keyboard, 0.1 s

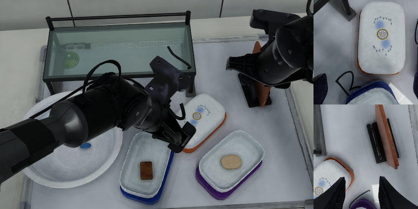R 183 575 408, -5 93 36, 99 10 -11, 35. L 12 618 344, 31 88 35, 74 1 -67, 94. Camera 729, -1 85 52, 100 1 0

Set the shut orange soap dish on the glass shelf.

R> d8 w2 i1 q3 l1 L> d11 f6 w7 e1 x1
